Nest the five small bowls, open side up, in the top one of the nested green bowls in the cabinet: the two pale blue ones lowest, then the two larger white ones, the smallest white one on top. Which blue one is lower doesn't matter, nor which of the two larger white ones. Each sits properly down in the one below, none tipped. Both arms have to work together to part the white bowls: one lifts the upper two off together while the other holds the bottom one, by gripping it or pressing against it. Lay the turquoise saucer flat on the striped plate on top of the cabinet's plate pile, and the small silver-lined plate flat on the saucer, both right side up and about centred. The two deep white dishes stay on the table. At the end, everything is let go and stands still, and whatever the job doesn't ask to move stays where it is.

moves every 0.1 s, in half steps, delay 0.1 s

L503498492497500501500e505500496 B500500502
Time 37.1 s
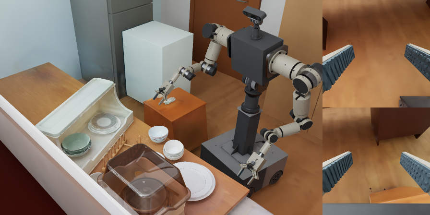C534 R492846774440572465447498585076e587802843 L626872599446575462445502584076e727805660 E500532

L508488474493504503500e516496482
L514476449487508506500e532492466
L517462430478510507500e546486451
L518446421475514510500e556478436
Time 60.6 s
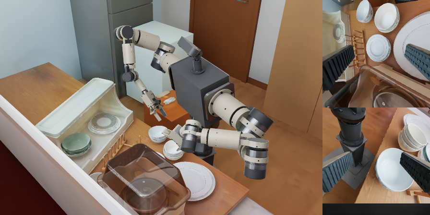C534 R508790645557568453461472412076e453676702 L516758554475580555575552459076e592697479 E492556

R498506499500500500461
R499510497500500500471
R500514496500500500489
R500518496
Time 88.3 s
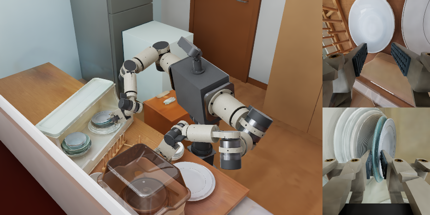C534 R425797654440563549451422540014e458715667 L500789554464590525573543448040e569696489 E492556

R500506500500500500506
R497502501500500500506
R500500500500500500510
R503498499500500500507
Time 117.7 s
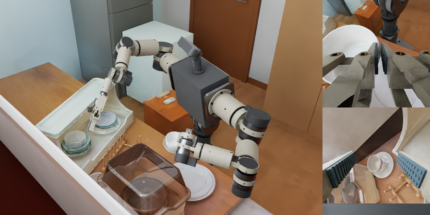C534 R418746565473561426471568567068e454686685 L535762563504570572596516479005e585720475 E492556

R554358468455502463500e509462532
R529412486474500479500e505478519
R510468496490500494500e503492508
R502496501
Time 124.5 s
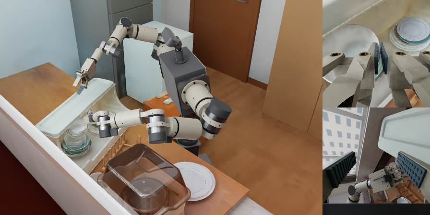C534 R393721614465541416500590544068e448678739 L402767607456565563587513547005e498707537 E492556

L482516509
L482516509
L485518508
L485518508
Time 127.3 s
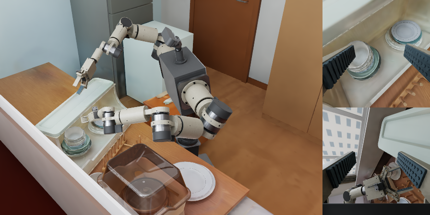C534 R393721614465541416500590544068e448678739 L410760605456565563588514546075e504699531 E492556

hold
hold
hold
hold
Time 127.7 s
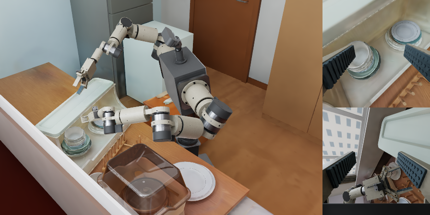C534 R393721614465541416500590544068e448678739 L410760605456565563588514546075e504699531 E492556

hold
hold
hold
hold
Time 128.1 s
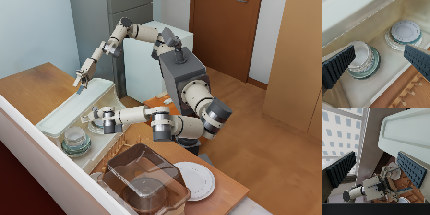C534 R393721614465541416500590544068e448678739 L410760605456565563587514546075e504699531 E492556

hold
hold
hold
hold
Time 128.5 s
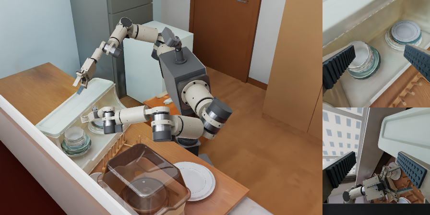C534 R393721614465541416500590544068e448678739 L410760605456565563587514546075e504699531 E492556

done
